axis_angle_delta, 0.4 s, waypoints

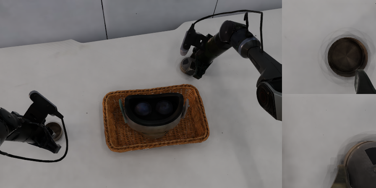R 547 -225 22, 20 34 -92, 86 -52 0, 56. L 375 252 81, 24 -25 -94, -74 -67 -1, 25. Camera 8 62 926, 46 -10 -89, -21 -98 0

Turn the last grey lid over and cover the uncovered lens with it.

right position: 0.0 0.4 2.3; rotation: 0.21 -0.40 0.89 0.1; gripper: 1.6
left position: 0.2 -1.2 -4.0; rotation: -0.13 0.72 0.69 0.1; gripper: 2.5
